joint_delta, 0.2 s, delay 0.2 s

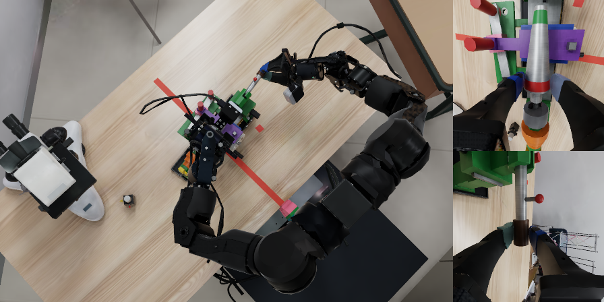R joints 15 45 -27 63 -42 2 45, 371 -191 152, 69 59 -42, 49 6 87, 20. L joints -58 -24 70 79 -42 -30 61, 338 25 156, 19 -28 -94, -98 -10 -17, 34. Camera 67 239 1402, 17 -16 -97, -69 -72 0

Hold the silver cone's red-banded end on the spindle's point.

R500500500500500500500488 L503481499514496498481488
